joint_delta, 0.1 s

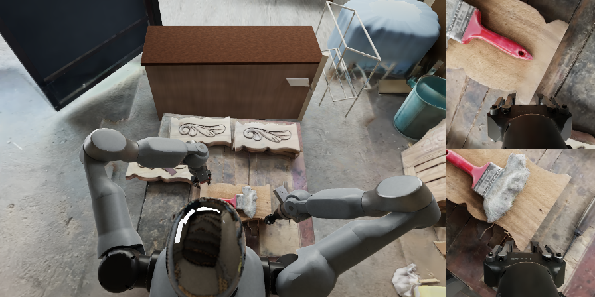R joints 63 40 -140 127 113 -22 13, 303 -233 42, 12 20 -97, 54 -83 -10, 36. L joints 144 64 -79 -96 -11 1 50, 451 70 40, 3 -9 -100, -44 89 -10, 40. Camera -118 -22 1235, 55 1 -83, 6 -100 3

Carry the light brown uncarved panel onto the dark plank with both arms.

R506497504504499504497464 L498500492495495495497460
